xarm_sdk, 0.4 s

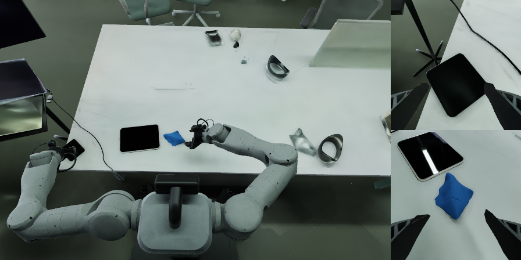R 467 -8 96, 29 62 -72, 90 -43 0, 81. L 373 651 80, 58 16 -80, 27 -96 0, 82. Camera -97 -49 1252, 47 0 -88, 3 -100 1
right.set_servo_cartesian([467.5, -7.7, 96.4, -179.9, -43.6, 64.7])
right.set_gripper_position(843)
left.set_servo_cartesian([372.7, 650.5, 80.0, -179.8, -36.9, 15.5])
left.set_gripper_position(846)

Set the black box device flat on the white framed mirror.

right.set_servo_cartesian([466.6, -4.9, 98.2, -179.9, -44.0, 65.0])
right.set_gripper_position(850)
left.set_servo_cartesian([373.2, 650.4, 80.4, -180.1, -37.2, 15.8])
left.set_gripper_position(850)
